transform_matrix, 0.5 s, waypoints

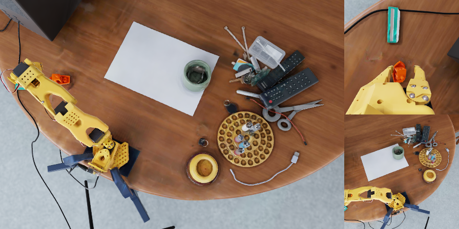R 83 268 78, 12 23 -96, 84 49 23, 34. Camera -10 -197 880, 19 10 -98, 45 -89 0
matrix: -0.526 0.841 0.122 0.083 0.839 0.491 0.234 0.268 0.137 0.226 -0.964 0.078; gripper: 0.034

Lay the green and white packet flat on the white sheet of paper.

matrix: -0.509 0.855 0.099 0.052 0.834 0.461 0.304 0.313 0.215 0.238 -0.947 0.068; gripper: 0.040
